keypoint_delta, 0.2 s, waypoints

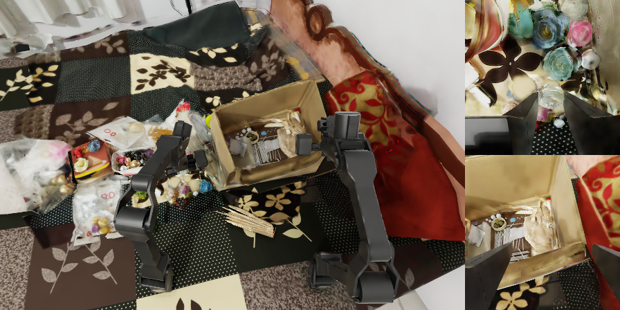R 265 687 487, 0 66 75, 100 -1 1, 86. L -195 887 491, -8 97 21, 95 1 31, 22. Camera 975, -1 85 53, 100 1 0

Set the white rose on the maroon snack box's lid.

R500500500500500500500500500 L479455516489500497510501503
